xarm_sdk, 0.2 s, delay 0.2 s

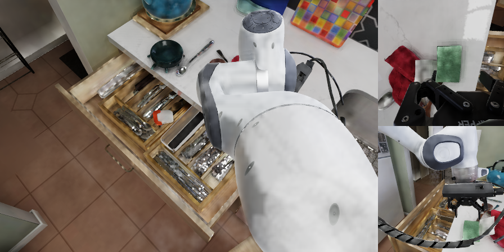R 436 -393 316, 0 -23 -97, -35 91 -21, 88. Camera 167 -13 952, 43 -24 -87, -51 -86 -2
arm.set_servo_cartesian([436.4, -392.6, 316.0, -167.7, -4.3, -160.1])
arm.set_gripper_position(849)

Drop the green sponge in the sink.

arm.set_servo_cartesian([443.3, -401.6, 317.1, -167.4, -3.6, -159.7])
